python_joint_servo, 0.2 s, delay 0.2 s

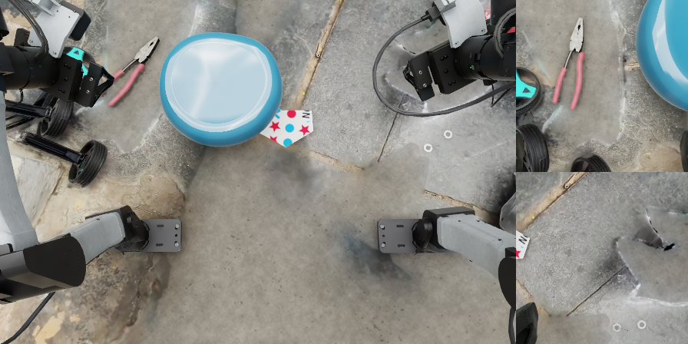R joints 6 75 81 -72 -8 -19, 282 -256 260, 40 18 -90, 45 -89 2, 98. L joints 14 76 85 -78 16 37, 278 330 264, 40 -19 -90, -45 -90 -1, 98. Camera 2 6 872, 16 4 -99, 0 -100 -4
right.servo_j([0.103, 1.302, 1.416, -1.256, -0.134, -0.336])
right.gripper.move(0.098)
left.servo_j([0.239, 1.333, 1.480, -1.356, 0.279, 0.654])
left.gripper.move(0.098)

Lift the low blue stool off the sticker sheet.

right.servo_j([0.242, 1.325, 1.339, -1.166, -0.193, -0.438])
left.servo_j([0.245, 1.365, 1.408, -1.327, 0.369, 0.926])
